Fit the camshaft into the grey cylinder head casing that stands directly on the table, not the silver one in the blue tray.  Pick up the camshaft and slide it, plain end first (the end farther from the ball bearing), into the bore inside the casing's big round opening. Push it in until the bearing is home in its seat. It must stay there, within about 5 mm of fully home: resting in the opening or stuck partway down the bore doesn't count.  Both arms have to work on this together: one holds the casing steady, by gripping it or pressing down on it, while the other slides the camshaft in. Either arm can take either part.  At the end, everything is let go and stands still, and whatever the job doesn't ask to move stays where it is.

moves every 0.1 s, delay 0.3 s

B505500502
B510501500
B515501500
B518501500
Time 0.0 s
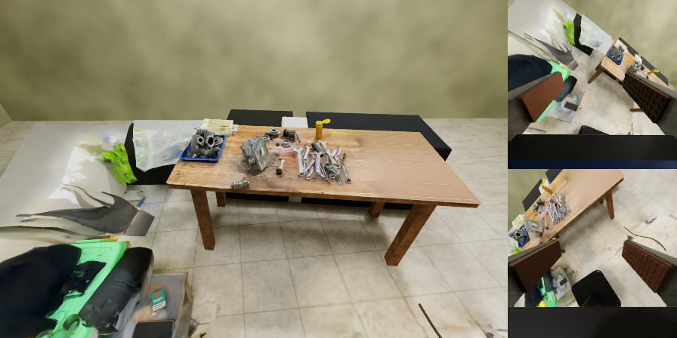C538 R624571312501583556577536447076 L365571332501563577586460532076 E500537

B519502499
B519502499
B519502499
B519502499
B519502499
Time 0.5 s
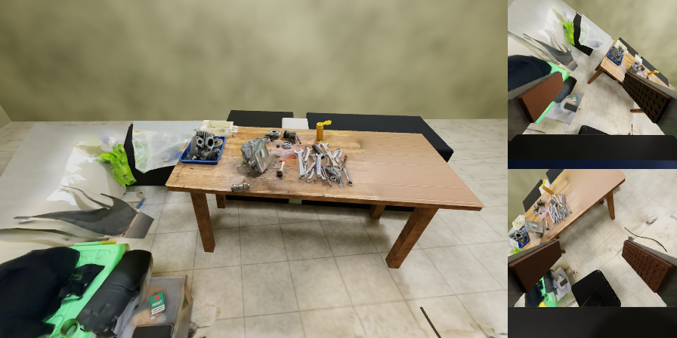C538 R626571309501583556577536447076 L367571329501563577586460532076 E500537

B518502499
B518503499
B518503499
B519503499
B519502499
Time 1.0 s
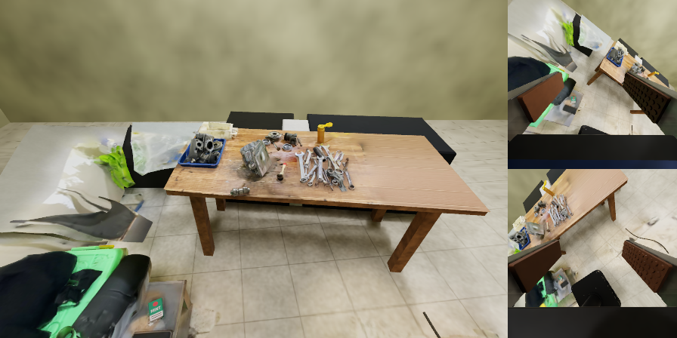C538 R625570312500583556577536448076 L366570330501563577586460532076 E500537

B519502499
B519502499
B519502499
B519503499
B519503499
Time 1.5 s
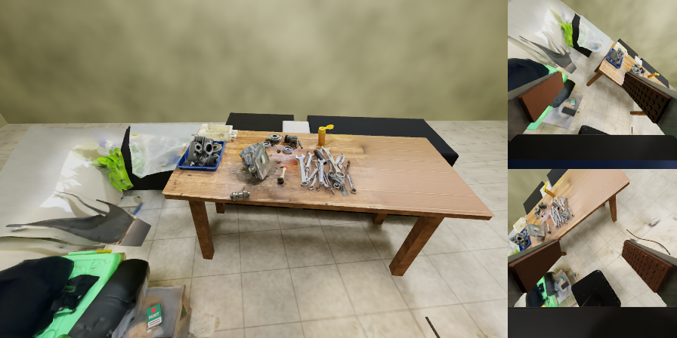C538 R627569310501583556577536447076 L368569330501563577586460532076 E500537

B519503499
B519502499
B519502499
B519502499
B519502499
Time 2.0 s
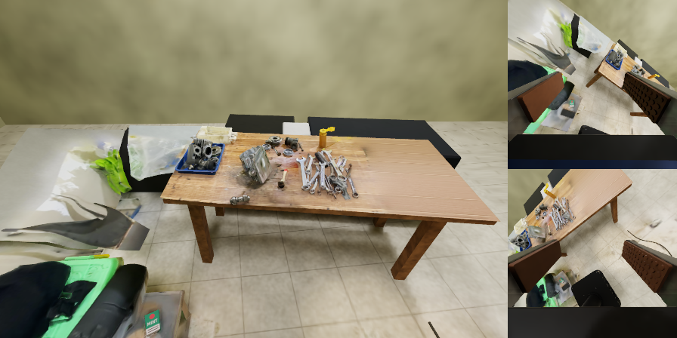C538 R621572313501583556577536447076 L362572333501563577586460532076 E500537

B519503499
B519503499
B519503499
B519502498
B519502499
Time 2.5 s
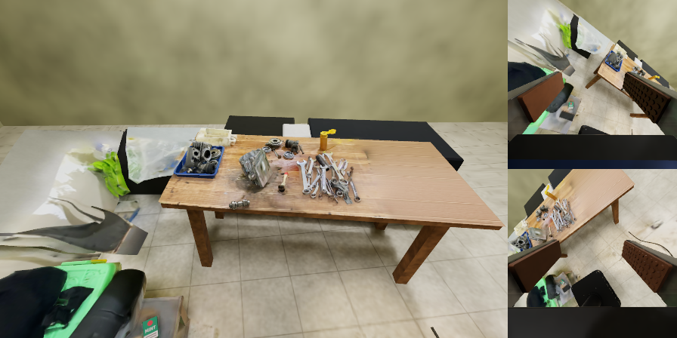C538 R626570310501583556577536447076 L367570330501563577586460532076 E500537

B519502499
B519502499
B519503499
B518503499
B518503499
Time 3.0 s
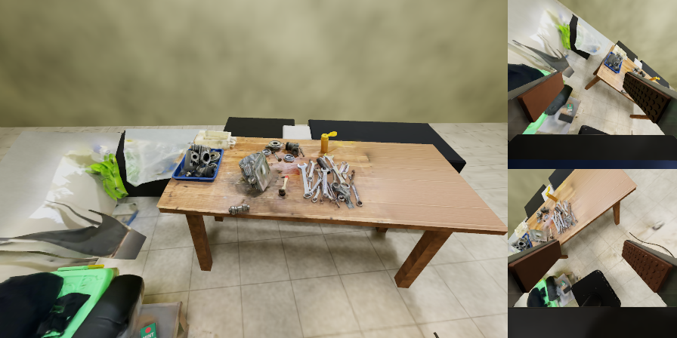C538 R626567310501583556577536447076 L367567331501563577586460532076 E500537

B519502499
B519502499
B519502499
B519502499
B519503499
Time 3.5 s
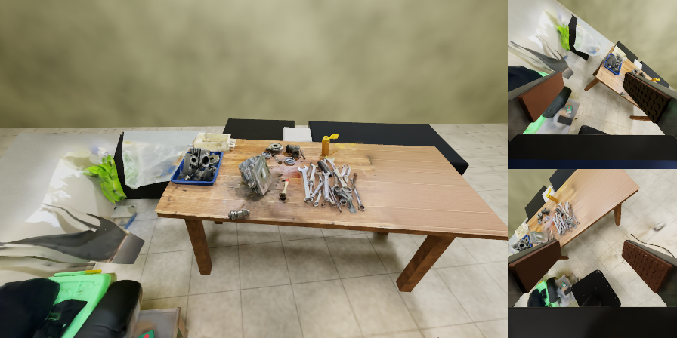C538 R624569311501583556577536447076 L365569334502563577586460531076 E500537

B519503498
B519503499
B519502499
B519502499
B519502499
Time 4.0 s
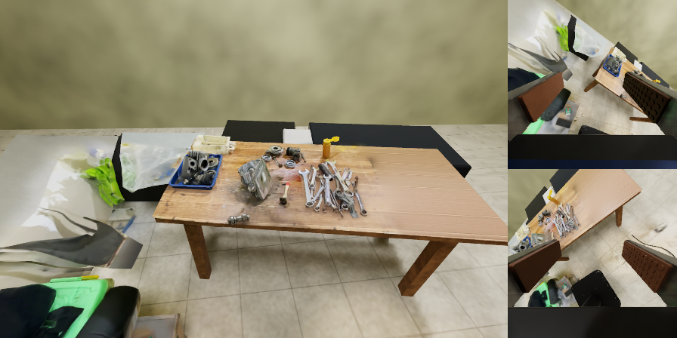C538 R626570311500583556577536447076 L367570331501563577586460532076 E500537

B519502499
B519502498
B519503499
B518503499
B518503499
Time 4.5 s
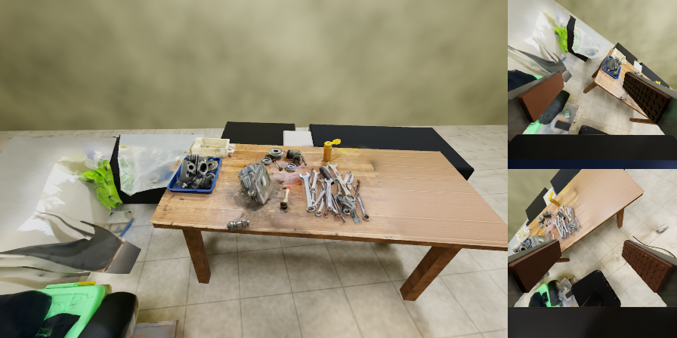C538 R628569305501583556576536446076 L369569328502563577586460531076 E500537

B518502499
B519502499
B519502499
B519502499
B519503499
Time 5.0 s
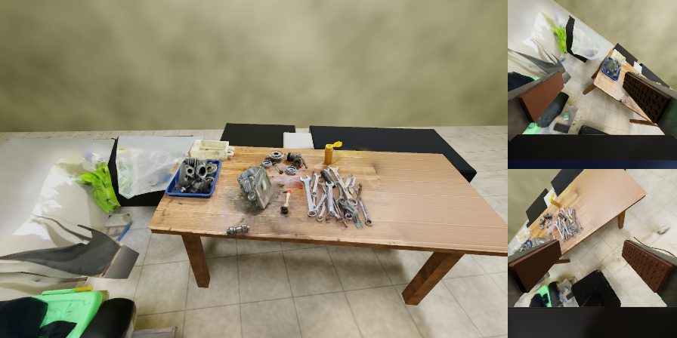C539 R627573307501583556577536447076 L368573328501563577586460532076 E500537

B519503499
B519503498
B519502499
B519502499
B519502499
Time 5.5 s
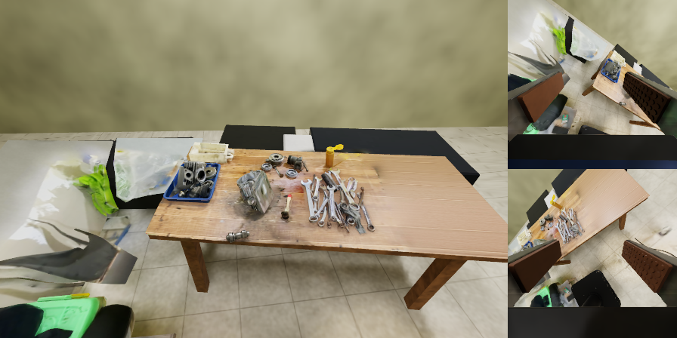C538 R626570310501583556577536447076 L368570332501563577586460531076 E500537

B519502499
B519502499
B519503498
B519503498
B519503499
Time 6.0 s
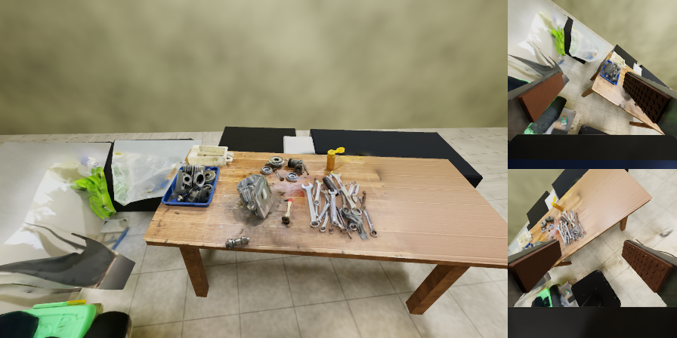C539 R623571310501583556577536446076 L364571332502563577586460531076 E500537

B519502499
B519502499
B519502499
B519502499
B519503499
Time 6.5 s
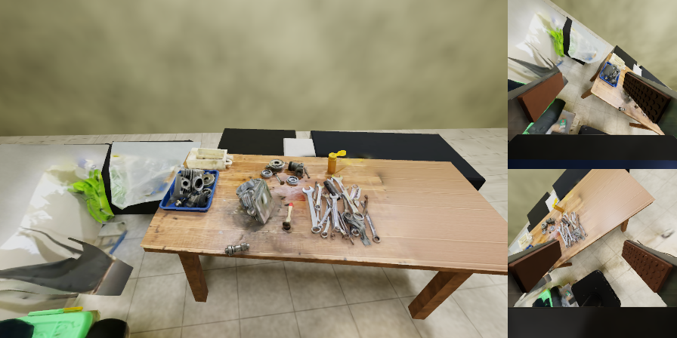C538 R627570309501583556577536447076 L368570331502563577586460531076 E500537

B518503499
B518503499
B518502499
B519502499
B519502499
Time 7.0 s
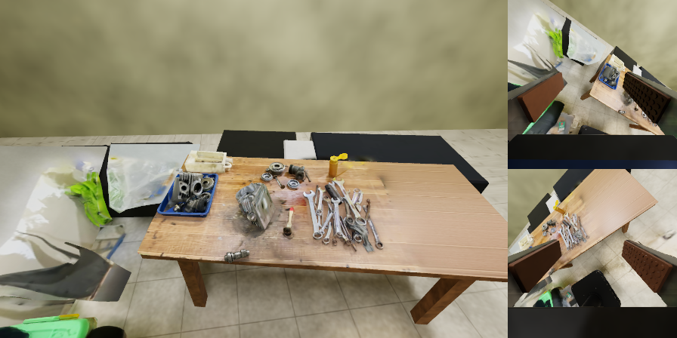C538 R627570309501583556577536447076 L368570331502563577586460531076 E500537

B519502499
B519503499
B519503499
B519503499
B519502499
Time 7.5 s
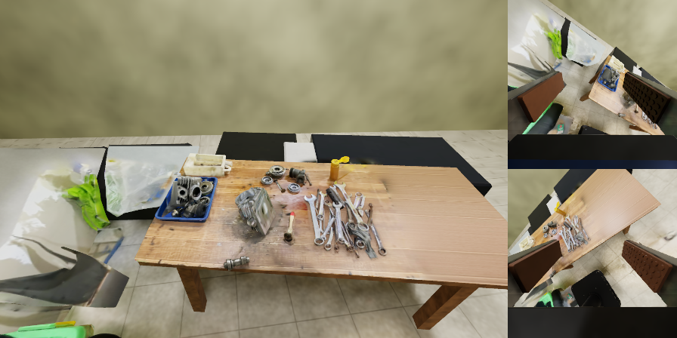C539 R630572307501583556577536446076 L371573330502563577586460531076 E500537

B519502499
B519502499
B519502499
B519502499
B519503499
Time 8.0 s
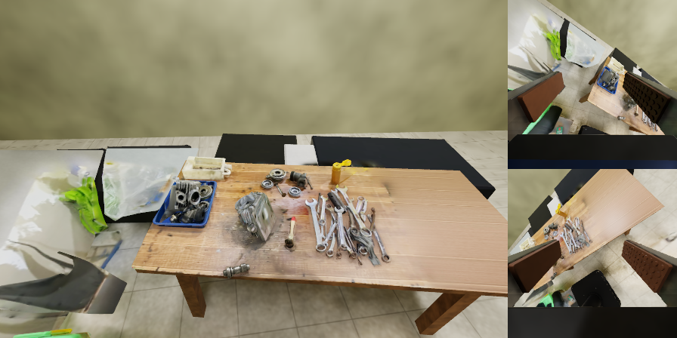C538 R624567307500583556577536447076 L365567327501563577586460532076 E500537

B519503499
B519503499
B519502499
B518502498
B518502499
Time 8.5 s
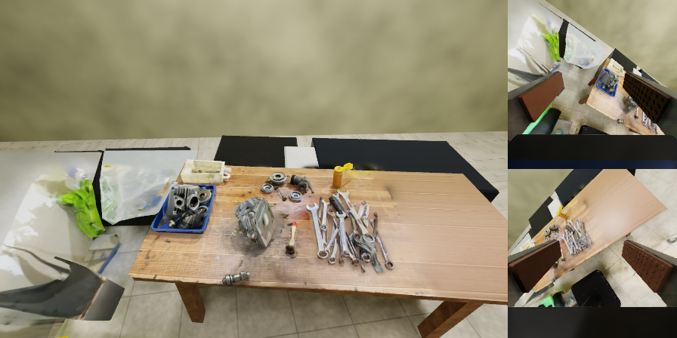C538 R626569309501583556577536447076 L367569331501563577586460531076 E500537

B518502499
B519502499
B519503499
B519503499
B519503499
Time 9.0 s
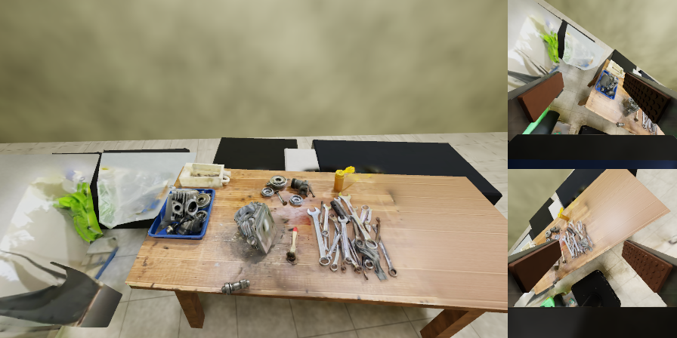C538 R625569311500583556577536447076 L366570331501563577586460532076 E500537

B519502499
B519502499
B519502499
B519502499
B519502499
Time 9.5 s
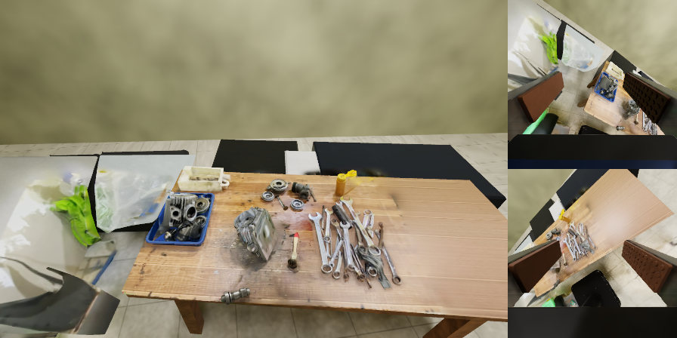C538 R625566305501583556577536447076 L366566327502563577586460531076 E500537

B519503498
B519503498
B519503499
B519502499
B519502499
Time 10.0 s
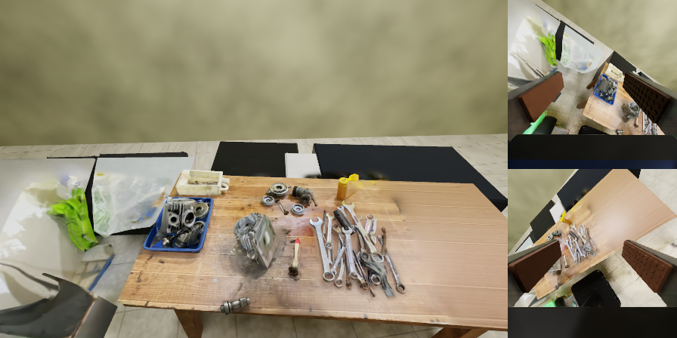C538 R627569311500583556577536448076 L368569329501563577586460532076 E500537

B519502499
B518502499
B518502499
B518503499
B519503499
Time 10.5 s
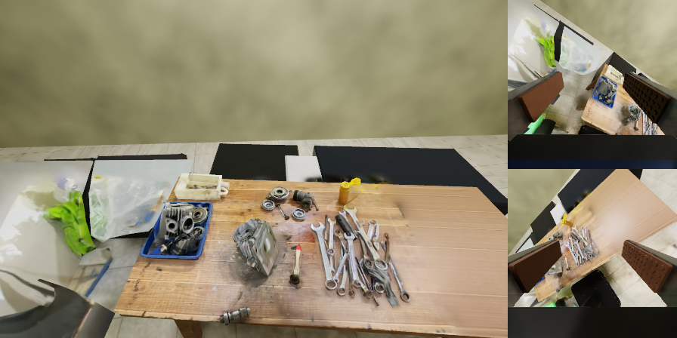C538 R627567305501583556577536447076 L368568325501563577586460532076 E500537

B519503499
B519502499
B519502499
B519502499
B519502499
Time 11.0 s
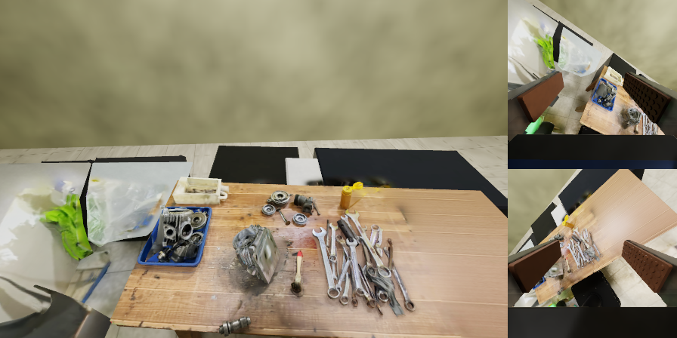C538 R623573310501583556577536447076 L364573331501563577586460531076 E500537

B519502499
B514502499
B509502499
hold
hold
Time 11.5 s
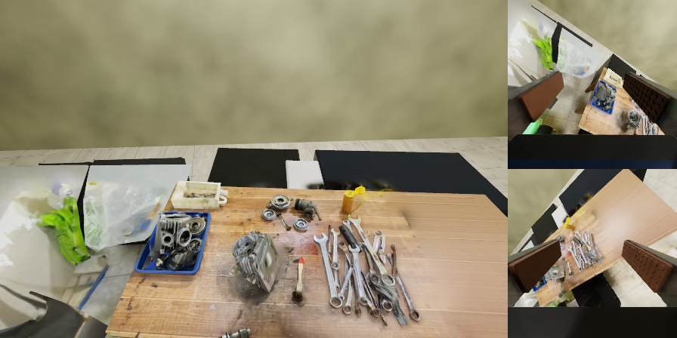C537 R625568308501583556577536447076 L366569330501563577586460531076 E500537

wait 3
L499499500
L498496502500500501500
L497493504500501502500
L496491505499502503500
L497487507499502503500
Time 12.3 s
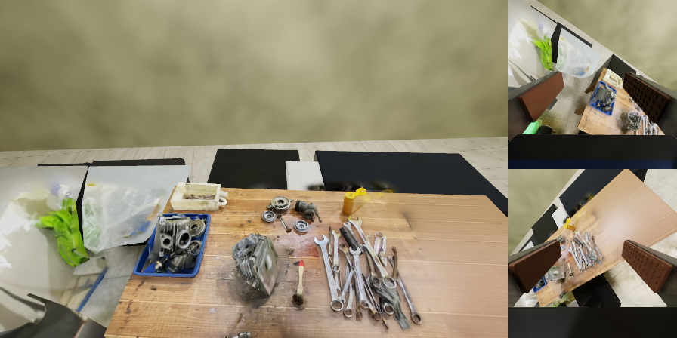C538 R624569310501583556577536447076 L365569330501563577586460532076 E500537

L500486508498503503500
L505485511497504503500
L512486513496505502500
L521489515494507500500
L530494517492508499500
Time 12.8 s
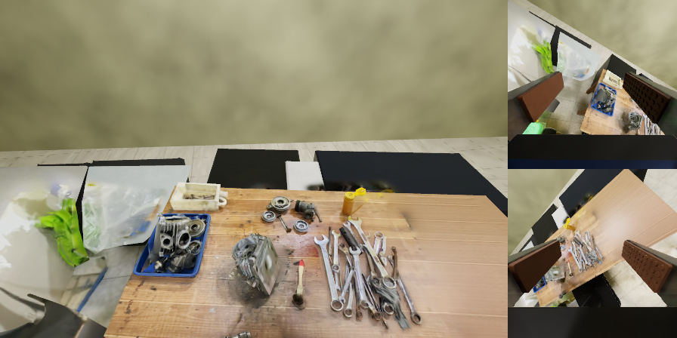C538 R624569310501583556577536447076 L364562334501564577588463529076 E500537

L538499518490508497500
L548506517487508494500
L556512517485507491500
L562521516482505489500
L567529514479504487500
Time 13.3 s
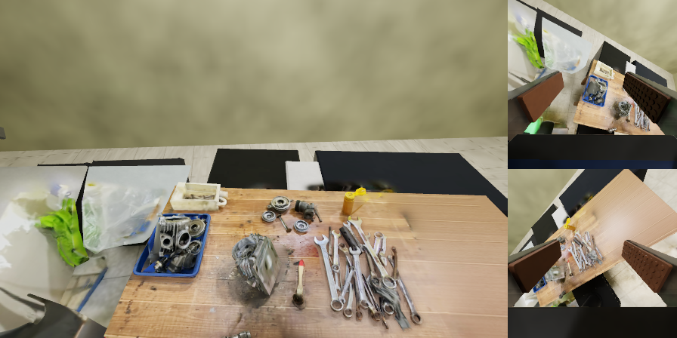C538 R624569310501583556577536447076 L378557343513572568590463521076 E500537

L571534512478502485500
L572541508476499485500
L570544505475496484500
L569548502474494484500
L565549501473492485500
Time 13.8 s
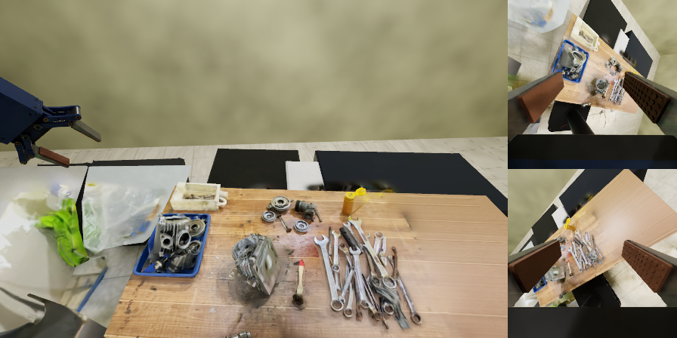C538 R624569310501583556577536447076 L417570352541584536579448532076 E500537

L560549500474490487500
L554549498475489488500
L547547497477489489500
L539543497479489492500
L533538496482490494500
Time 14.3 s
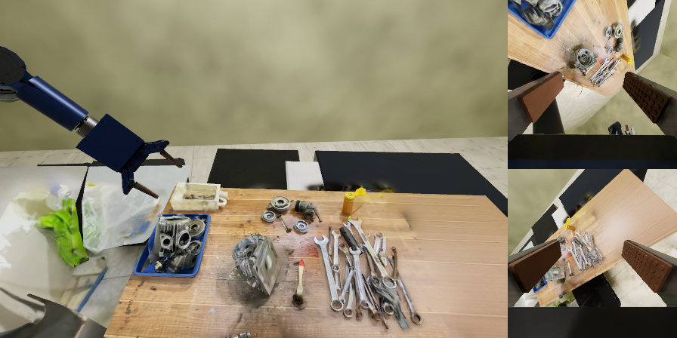C538 R624569310501583556577536447076 L450591354561579507557450565076 E500537

L526531496486492495500
L518522496490494496500
L510513497494496498500
L504505498
hold
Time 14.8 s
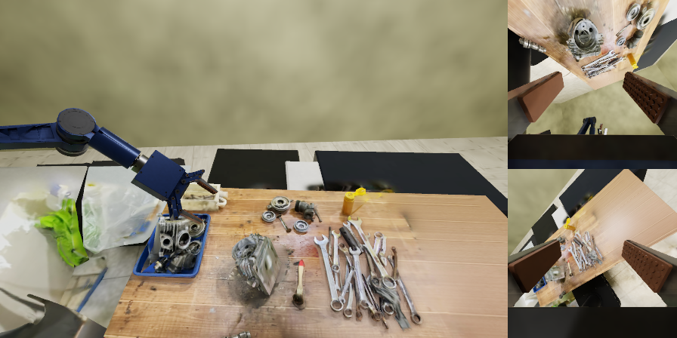C538 R624569310501583556577536447076 L471613353573568494533472590076 E500537

hold
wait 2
R500499501
R501497502500502500500
R502494504500505501500
R502490507500507502500
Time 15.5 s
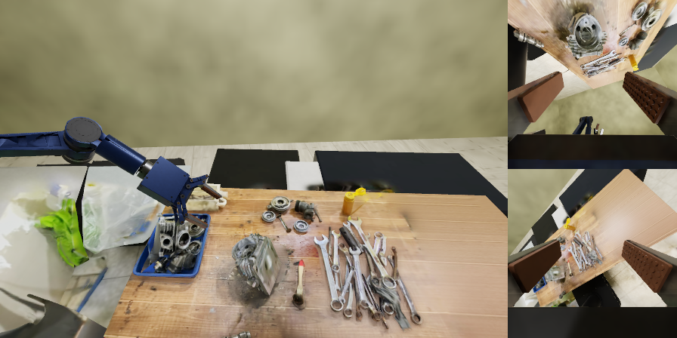C538 R624568310501583556577536447076 L473615353574567493531475592076 E500537

R502487510500509501500
R502485513500510501500
R501484517500511500500
R498483522500512500500
R494483528501511500500
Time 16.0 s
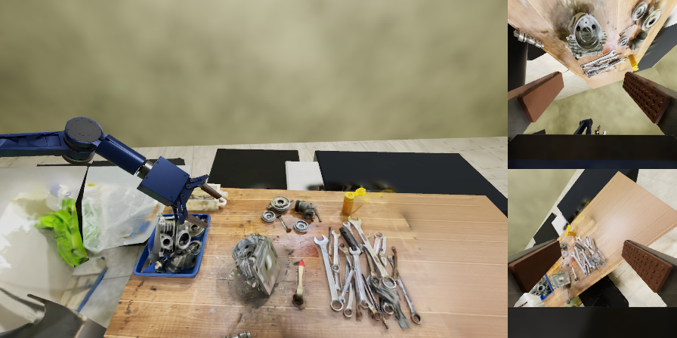C538 R624564314505582556569538438076 L473615353574567493531475592076 E500537

R490485533502510499500
R484489538501510499500
R477495543501509499500
R469503547501506499500
R461513549501504500500
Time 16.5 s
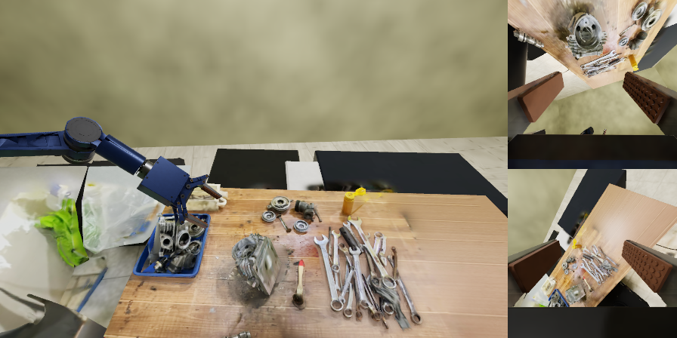C538 R620555329516581557553542426076 L473615353574567493531475592076 E500537

R454526549500503501500
R446539547498501502500
R438552542496498503500
R432566534495497505500
R428578522493497506500
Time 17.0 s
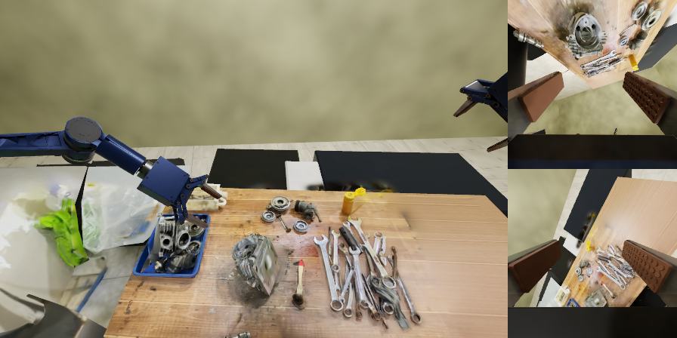C538 R602559353519580557543545422076 L473615353574567493531475592076 E500537

R424588508491495508500
R422594493489495510500
R423595478488496511500
R423595462486496512500
R426589449484496512500
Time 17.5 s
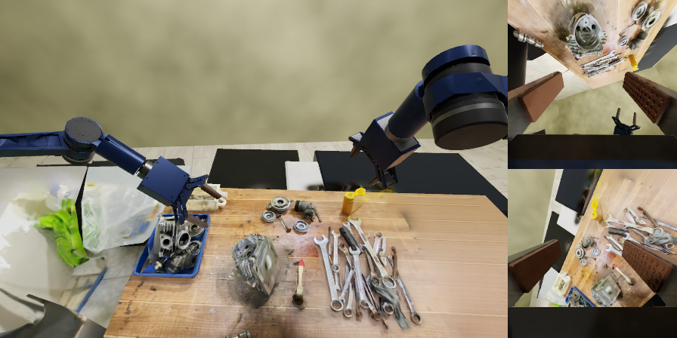C538 R560600369504588548541543419076 L473615353574567493531475592076 E500537

R429581439484497512500
R433570432484499513500
R439558428484499512500
R446546429485499511500
R453535434486500510500
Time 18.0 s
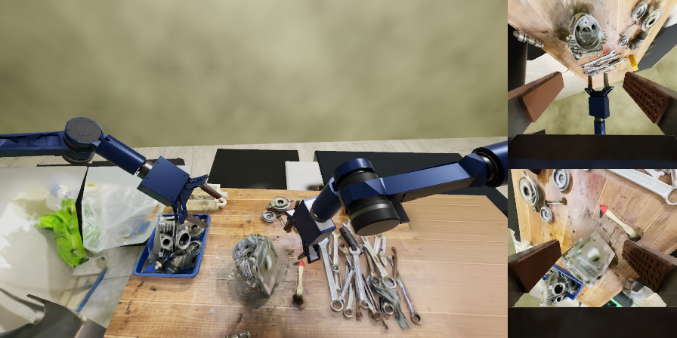C538 R519646345479595523535529411076 L473615353574567493531475592076 E500537

R461526442488500509500
R470518452490500507500
R479511465492501504500
R487505480496500503500
R495502493
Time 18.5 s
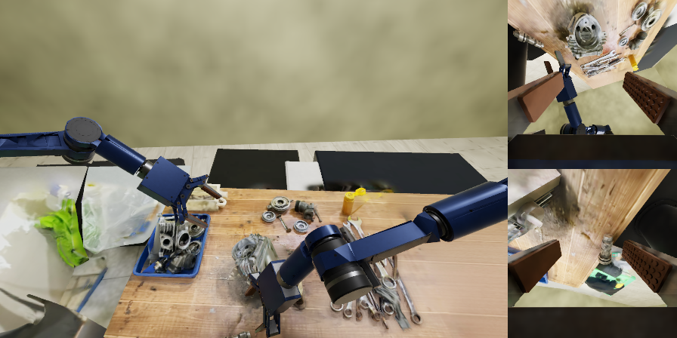C538 R493665311461592499531512406076 L473615353574567493531475592076 E500537

hold
hold
hold
hold
R497505499500500500475
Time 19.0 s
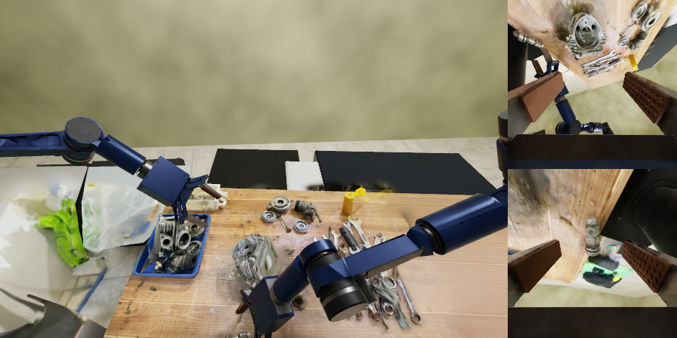C538 R488667304458590495530508405076 L473615353574567493531475592076 E500537

R494510498500500499475
R493511497500499500483
R495508497
R496509498
R494511498500499500500
R493511497
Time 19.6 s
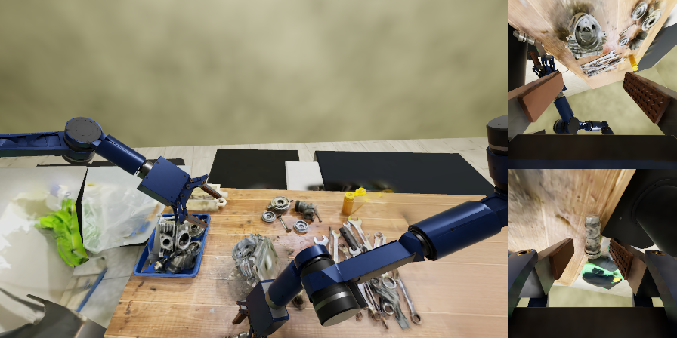C538 R486671303458591495530508405048 L473615353574567493531475592076 E500537

R495508498
R496508498
R495510499
R495509499
R497507499
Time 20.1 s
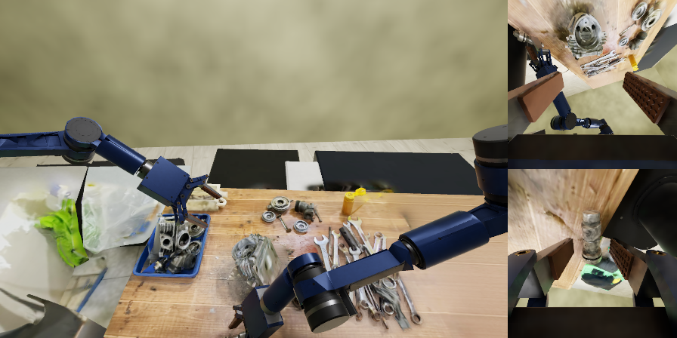C538 R484676303458591494531508405049 L473615353574567493531475592076 E500537

R498503499499499500460
R499501499499499500460
R500500500500500500464
R500500500501500500469
R500500500500500500469
